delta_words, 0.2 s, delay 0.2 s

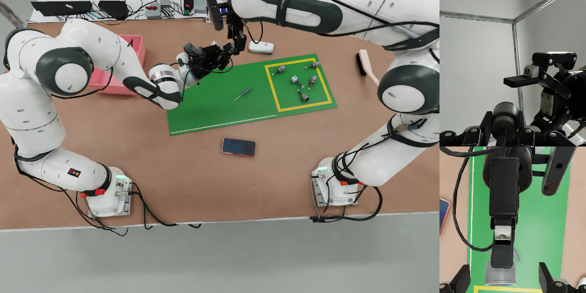R 56 641 606, -5 100 -1, -26 0 97, 76. L 46 653 600, 82 -54 18, -53 -84 -11, 32. Camera 1018, 1 95 31, 100 -1 0

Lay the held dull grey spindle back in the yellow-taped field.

R right 2 up 1 near 3 tipaway 0 close 1 L right 0 close 32
